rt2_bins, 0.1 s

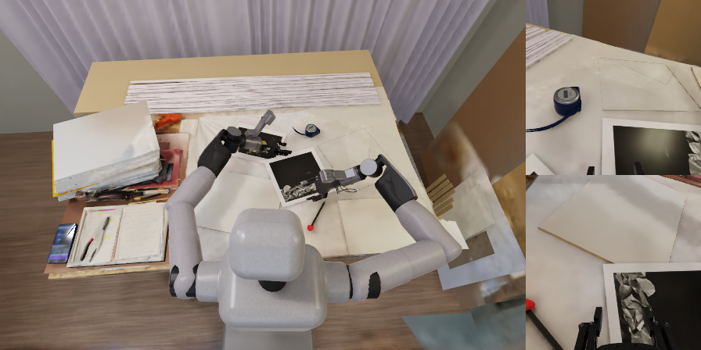R 386 -153 68, -4 78 -63, 96 20 18, 49. L 602 -70 67, 20 -85 -49, -93 -32 18, 49. Camera -149 19 1083, 52 1 -86, 1 -100 -1

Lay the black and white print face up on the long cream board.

0 128 128 124 128 128 128 86 129 128 124 127 128 128 85
